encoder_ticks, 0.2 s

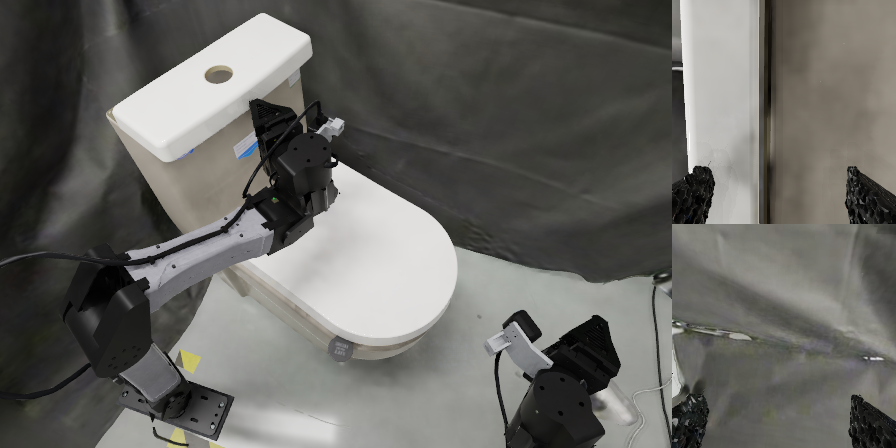R joints 37 36 34 -15 60 -76, 252 -304 578, 90 -40 -15, 14 -5 99, 70. L joints -30 96 75 25 -81 93, 430 260 650, 62 78 0, 0 0 -100, 66. Camera -6 0 1156, 48 13 -86, 30 -95 2
2470,2460,2439,1876,2727,1181,70,1711,3144,2900,2329,1121,3105,66

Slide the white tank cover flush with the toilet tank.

2470,2460,2439,1876,2727,1181,70,1711,3146,2908,2302,1121,3099,66
